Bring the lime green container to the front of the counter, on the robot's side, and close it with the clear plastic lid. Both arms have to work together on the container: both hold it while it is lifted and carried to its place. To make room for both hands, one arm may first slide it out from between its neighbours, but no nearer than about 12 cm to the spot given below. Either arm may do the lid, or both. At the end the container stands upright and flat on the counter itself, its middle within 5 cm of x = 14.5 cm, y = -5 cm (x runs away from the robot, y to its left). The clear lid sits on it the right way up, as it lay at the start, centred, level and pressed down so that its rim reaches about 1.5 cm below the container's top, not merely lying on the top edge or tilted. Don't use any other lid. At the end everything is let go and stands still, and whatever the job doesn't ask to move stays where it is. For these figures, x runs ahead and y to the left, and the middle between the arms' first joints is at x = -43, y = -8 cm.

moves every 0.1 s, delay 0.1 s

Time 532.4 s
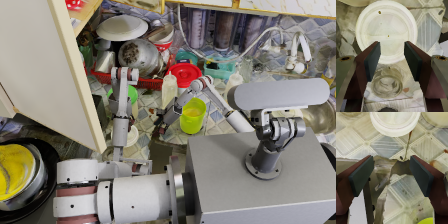C548 R482751448449586505508499600054e587709391 L449751449500600501594500467035e457720378

hold
hold
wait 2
L499507500
L499514500
L499521499
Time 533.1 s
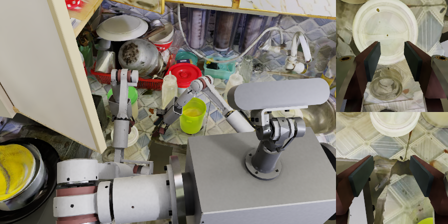C548 R482751448449586505508499600054e587709391 L449753449500600501594500467035e457721376

L499525499e484509490
L499519498e481506493
L497511498
L503505498
L507501497
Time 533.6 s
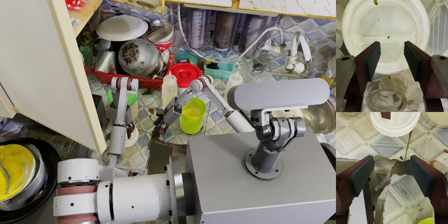C548 R482751448449586505508499600054e587709391 L448762448500600501594501467035e453725372

L513501494e496502497
L517501492e496503496
L515502492
L516501492
L512499494
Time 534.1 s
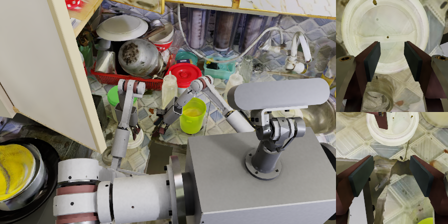C548 R482751448449586505508499600054e587709391 L455762446500600502594501467035e453726371

L507497496e493499502
L501488499499503500500e485495508
L495480501499507501500
L488484504499518502500
L482492505499529502500
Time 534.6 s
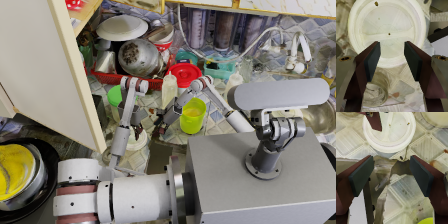C548 R482751448449586505508499600054e587709391 L457757444500600499591500458035e449725373

L477495505498532503500
L476496504498533503500
L475496505498533503500
L475496505498533503500
L476496505498533503500
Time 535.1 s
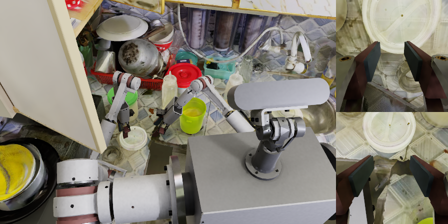C548 R482751448449586505508499600054e587709391 L446755446494600497547500412035e431719377

L475497504499533503500
L480497503499525502500
L485498502499517502500
L493499502500509501500
L498499500
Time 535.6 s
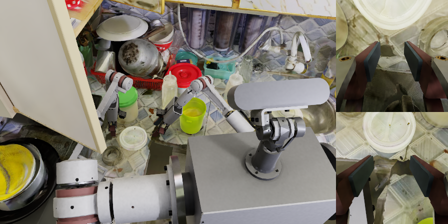C548 R482751448449586505508499600054e587709391 L437754448490599499501499400035e417714377

hold
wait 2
R496507498 L501504500
R492513497 L502508500
R488521496 L503513499
R484527495499500500500e497496503 L504517499
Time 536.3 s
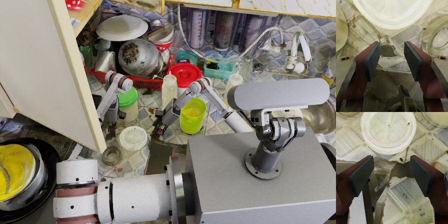C548 R480753448449586505509499600054e586709391 L437755448490599499499499400035e416714377

R489524496e500496505 L503518499
R497520500 L503518499
R497514500 L503513499
R496508499 L503509499
R494503499 L506504499
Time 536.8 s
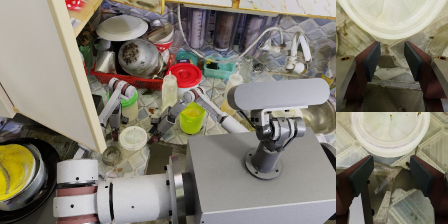C548 R475764447449586505509500600054e585708391 L439763448490599499499499400035e417717374

R492501499e497491507 L509501499
R493500500e498492508 L507500500
R496500501 L505500500
R497500500 L504501500
L502501500
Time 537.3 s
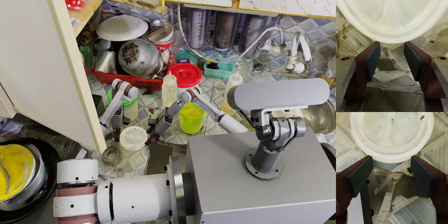C548 R473765447450586505508499600056e584706393 L440764448488599499500499400035e418717375

L502501500
L502501500
L502500500
L502500500
L502501500
L503501499
L503500499
hold
L502501500
L502501500
L502500500
R499495500 L502496500
R499491500 L502492500
R500480500 L504482500
R502471500 L506473501
